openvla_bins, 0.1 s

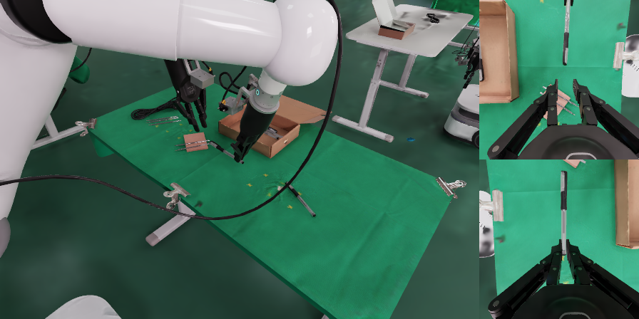R -2 -5 922, -25 55 80, 69 -48 54, 8. L -126 -106 989, 26 87 42, -65 49 -59, 27. Camera 663, 0 -77 -63

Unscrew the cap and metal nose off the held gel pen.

121 121 133 129 127 126 0 128 128 128 128 128 128 71
